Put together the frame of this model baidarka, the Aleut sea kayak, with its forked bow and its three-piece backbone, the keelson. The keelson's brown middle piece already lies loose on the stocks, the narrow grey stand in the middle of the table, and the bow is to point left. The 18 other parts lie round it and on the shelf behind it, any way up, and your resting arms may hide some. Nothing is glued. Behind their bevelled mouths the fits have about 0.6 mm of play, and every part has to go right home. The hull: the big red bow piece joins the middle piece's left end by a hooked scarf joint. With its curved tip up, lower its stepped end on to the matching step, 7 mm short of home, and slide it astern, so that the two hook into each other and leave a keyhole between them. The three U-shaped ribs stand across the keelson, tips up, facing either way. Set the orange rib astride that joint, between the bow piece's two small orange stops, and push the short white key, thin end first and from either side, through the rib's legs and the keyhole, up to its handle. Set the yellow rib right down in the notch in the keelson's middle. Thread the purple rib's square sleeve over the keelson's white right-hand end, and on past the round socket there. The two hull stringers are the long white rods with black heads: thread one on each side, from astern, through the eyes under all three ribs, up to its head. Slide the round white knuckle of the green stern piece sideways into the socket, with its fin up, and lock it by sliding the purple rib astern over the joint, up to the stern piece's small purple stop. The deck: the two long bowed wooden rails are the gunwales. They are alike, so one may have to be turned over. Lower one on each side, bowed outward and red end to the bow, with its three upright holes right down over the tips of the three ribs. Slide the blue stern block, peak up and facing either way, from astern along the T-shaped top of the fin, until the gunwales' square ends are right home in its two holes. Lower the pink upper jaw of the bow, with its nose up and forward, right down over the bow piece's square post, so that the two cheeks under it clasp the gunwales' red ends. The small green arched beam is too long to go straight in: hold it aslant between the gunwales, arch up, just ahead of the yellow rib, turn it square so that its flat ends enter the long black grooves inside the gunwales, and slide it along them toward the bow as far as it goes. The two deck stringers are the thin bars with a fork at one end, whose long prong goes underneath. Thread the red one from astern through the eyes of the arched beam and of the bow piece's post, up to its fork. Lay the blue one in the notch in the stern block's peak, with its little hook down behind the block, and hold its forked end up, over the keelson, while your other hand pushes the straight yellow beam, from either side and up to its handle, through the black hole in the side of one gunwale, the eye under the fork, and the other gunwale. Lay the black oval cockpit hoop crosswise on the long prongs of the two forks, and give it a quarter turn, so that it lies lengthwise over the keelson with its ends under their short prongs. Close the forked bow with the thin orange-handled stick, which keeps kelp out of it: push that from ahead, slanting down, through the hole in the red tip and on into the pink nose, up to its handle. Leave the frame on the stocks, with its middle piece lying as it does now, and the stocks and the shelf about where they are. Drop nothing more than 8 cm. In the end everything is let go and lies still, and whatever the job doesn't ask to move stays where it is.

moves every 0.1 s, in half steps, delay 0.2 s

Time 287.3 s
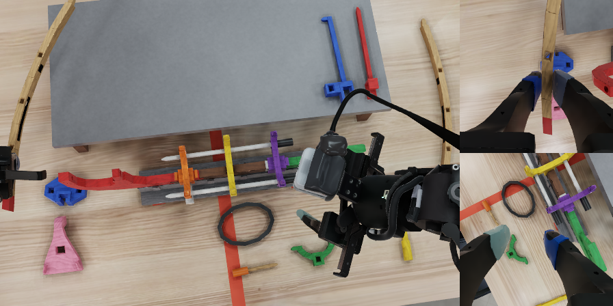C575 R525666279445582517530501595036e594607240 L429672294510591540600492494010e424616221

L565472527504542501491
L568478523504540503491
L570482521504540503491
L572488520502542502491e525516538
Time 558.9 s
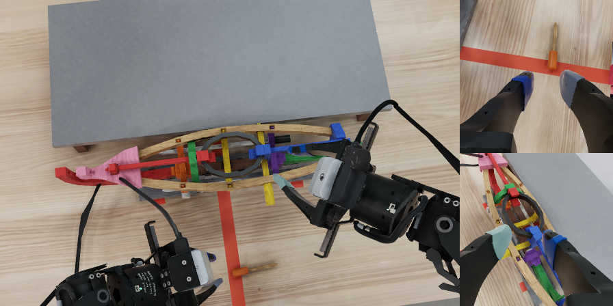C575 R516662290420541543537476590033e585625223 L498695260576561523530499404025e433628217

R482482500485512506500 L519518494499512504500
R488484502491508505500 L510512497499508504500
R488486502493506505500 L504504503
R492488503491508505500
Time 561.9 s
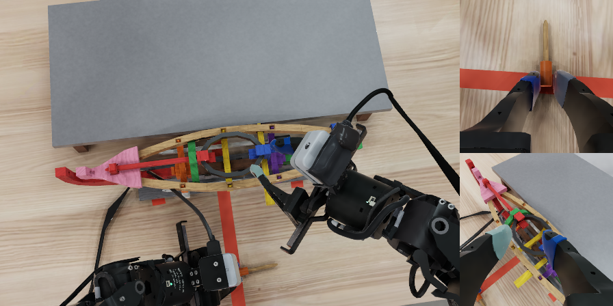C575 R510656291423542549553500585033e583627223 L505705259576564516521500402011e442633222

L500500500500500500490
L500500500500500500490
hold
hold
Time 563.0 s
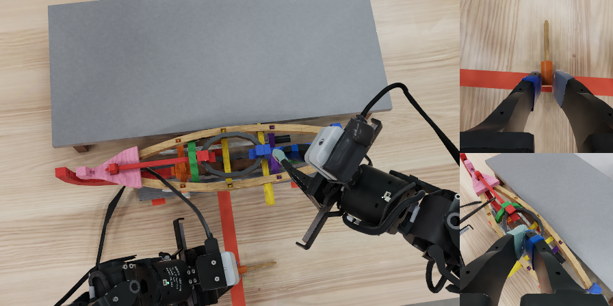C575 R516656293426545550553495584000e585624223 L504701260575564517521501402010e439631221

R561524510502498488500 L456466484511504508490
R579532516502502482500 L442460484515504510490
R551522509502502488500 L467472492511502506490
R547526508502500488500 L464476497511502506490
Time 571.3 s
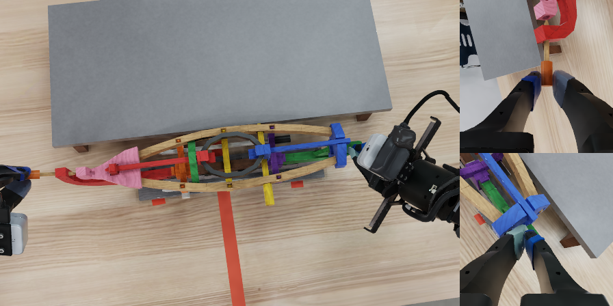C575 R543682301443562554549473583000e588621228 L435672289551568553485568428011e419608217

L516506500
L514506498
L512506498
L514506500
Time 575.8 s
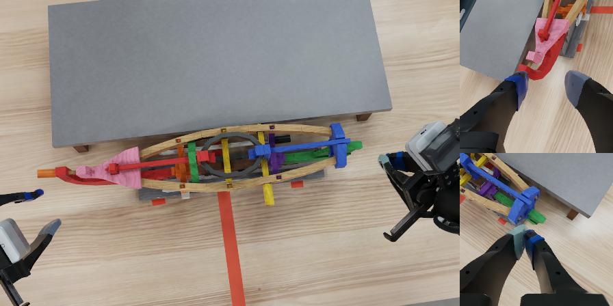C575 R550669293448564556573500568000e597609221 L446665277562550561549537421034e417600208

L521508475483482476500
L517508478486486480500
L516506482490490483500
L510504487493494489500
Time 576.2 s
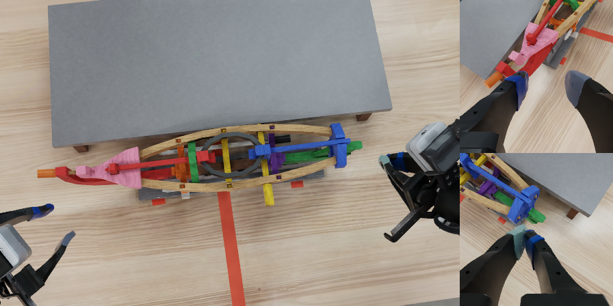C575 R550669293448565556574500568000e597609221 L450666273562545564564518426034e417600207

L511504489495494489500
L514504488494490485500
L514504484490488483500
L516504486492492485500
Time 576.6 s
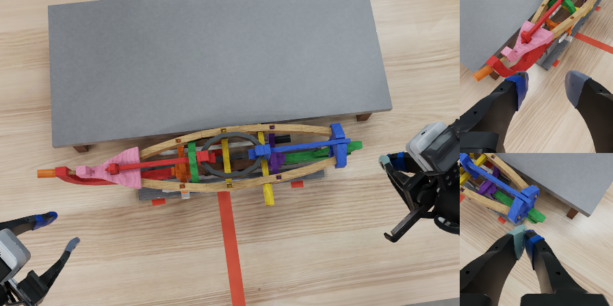C575 R550669293448565556574500568000e597608221 L451667271561543566570509429034e417600206

L511504491495496491500
L509502495
L507502495
L507502495
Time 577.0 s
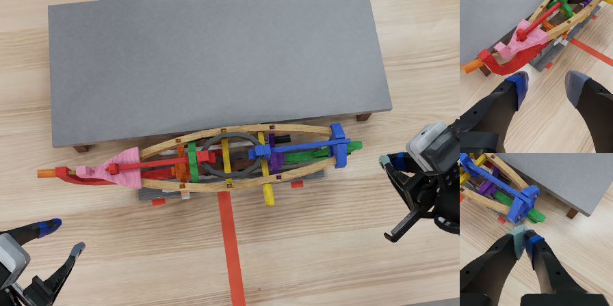C575 R550669293448565556574500568000e597608221 L452667270561541568574501433034e417600205

L504502497
L504502497
L503502496
hold
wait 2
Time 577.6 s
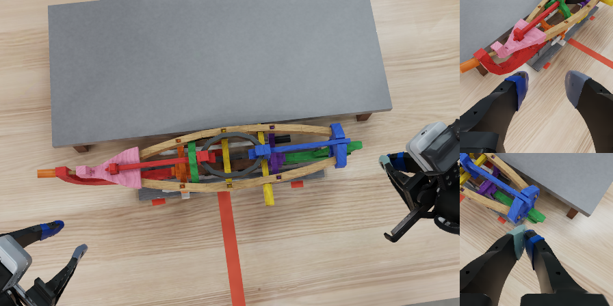C575 R550669293448565556574500568000e597608221 L453667269561541567574500433034e417601205

hold
R500500500500500500535
R500500500500500500535
R500500500500500500525
R500500500500500500506
hold
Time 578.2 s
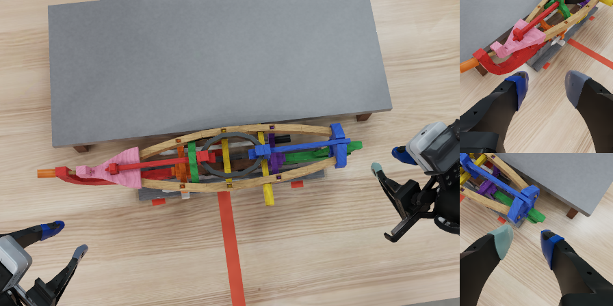C575 R550669293448565556574500568032e597608221 L453667269561541567574500433034e417601205

hold
hold
hold
hold
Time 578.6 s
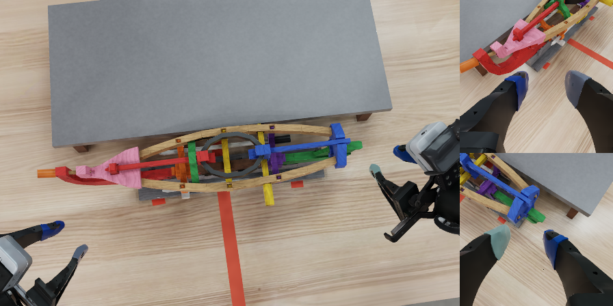C575 R550669293448565556574500568035e597608221 L453667269561541567574500433034e417601205

hold
hold
hold
hold
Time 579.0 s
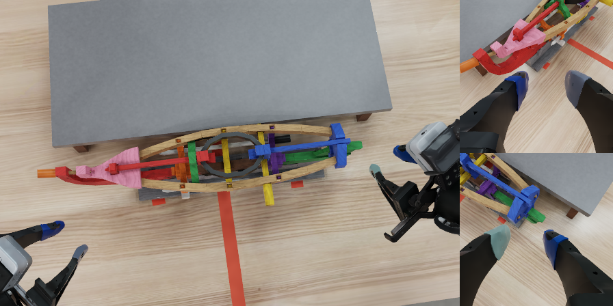C575 R550669293448565556574500568035e597608221 L453667269561541567574500433034e417601205

hold
hold
hold
hold
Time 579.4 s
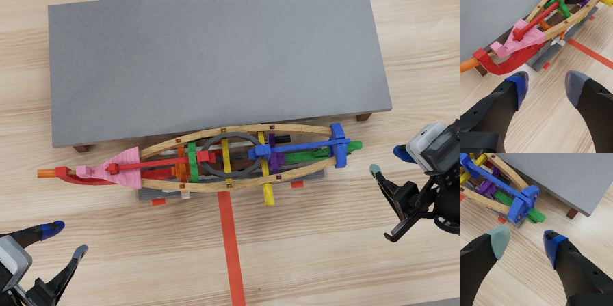C575 R550669293448565556574500568035e597608221 L453667269561541567574500433034e417601205

done
